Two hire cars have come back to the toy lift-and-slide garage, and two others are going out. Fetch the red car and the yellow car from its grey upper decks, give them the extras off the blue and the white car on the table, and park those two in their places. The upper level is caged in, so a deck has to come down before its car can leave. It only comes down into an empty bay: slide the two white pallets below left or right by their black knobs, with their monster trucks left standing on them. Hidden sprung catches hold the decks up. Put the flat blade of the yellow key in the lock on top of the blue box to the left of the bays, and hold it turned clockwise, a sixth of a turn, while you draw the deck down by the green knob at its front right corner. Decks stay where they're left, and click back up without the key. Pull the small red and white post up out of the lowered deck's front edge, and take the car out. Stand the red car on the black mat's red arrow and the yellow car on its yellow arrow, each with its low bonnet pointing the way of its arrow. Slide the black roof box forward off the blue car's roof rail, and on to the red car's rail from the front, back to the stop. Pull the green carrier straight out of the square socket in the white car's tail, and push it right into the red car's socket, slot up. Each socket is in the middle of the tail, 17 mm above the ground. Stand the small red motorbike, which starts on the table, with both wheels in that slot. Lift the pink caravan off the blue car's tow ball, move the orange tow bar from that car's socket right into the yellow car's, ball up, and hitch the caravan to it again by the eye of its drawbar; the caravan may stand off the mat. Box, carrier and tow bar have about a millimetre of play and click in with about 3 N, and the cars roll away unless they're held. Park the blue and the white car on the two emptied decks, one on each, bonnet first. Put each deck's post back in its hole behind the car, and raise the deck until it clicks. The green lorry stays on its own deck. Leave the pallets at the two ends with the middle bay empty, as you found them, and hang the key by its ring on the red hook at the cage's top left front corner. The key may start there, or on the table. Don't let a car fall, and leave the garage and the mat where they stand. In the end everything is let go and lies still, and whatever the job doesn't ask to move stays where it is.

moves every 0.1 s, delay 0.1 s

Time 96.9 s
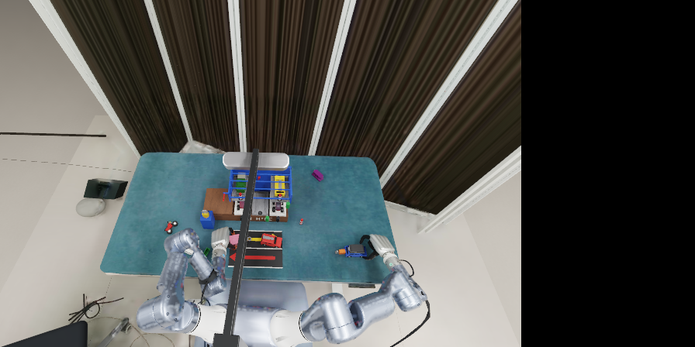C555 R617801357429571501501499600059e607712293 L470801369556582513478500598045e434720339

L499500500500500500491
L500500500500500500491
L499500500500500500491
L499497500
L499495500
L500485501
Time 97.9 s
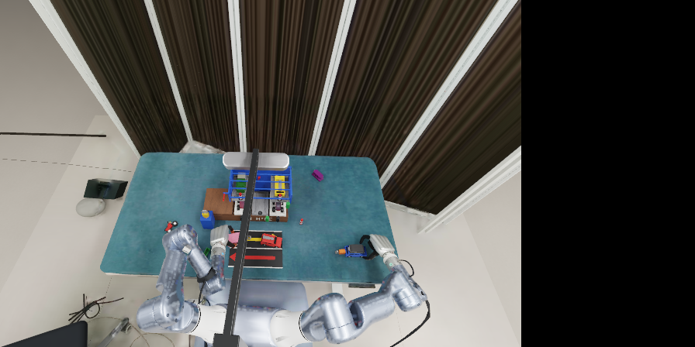C555 R617801357429571501501499600059e607712293 L469795368556582512478500598043e433716340

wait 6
L489502490500504500490
L479505479501509500490
L475507479500509501490
L479505477500507501490
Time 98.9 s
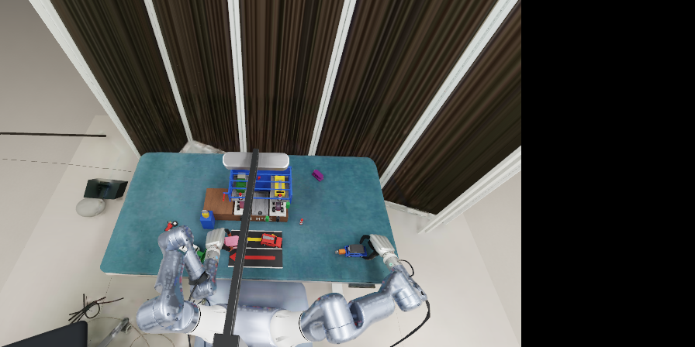C555 R617801357429571501501499600059e607712293 L464796364557581509485500599043e429717339

L480503473501506500490
L482504473500505500490
L482503474500505500490
L483502475500506500490e478511489
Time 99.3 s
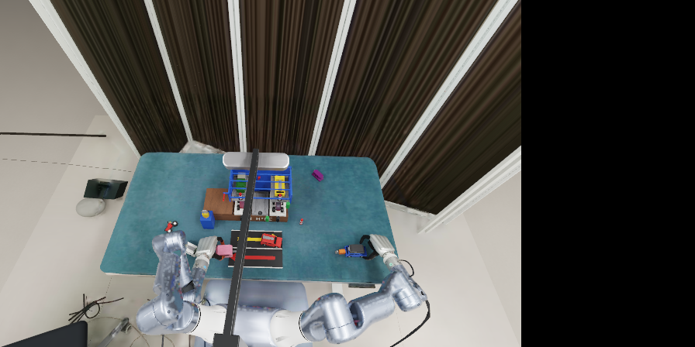C555 R617801357429571501501499600059e607712293 L456797354558581505494499600043e424721337

L484502478499505501490e475509489
L491500489
L493502491500502500490
L492503489500503500490
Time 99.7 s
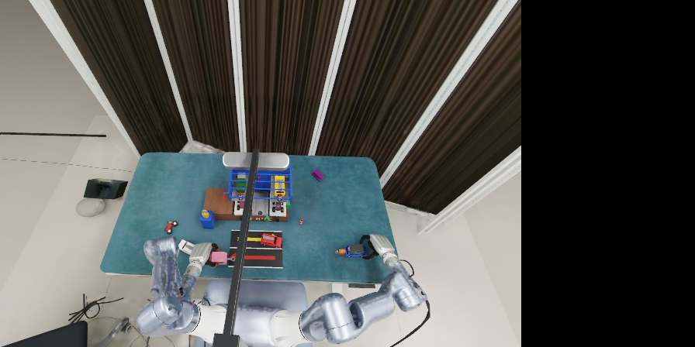C555 R617801357429571501501499600059e607712293 L451798347558582501500499600043e417724334

L491504488500503500490e480504490
L493503491e477502489
L495502495
L498504498
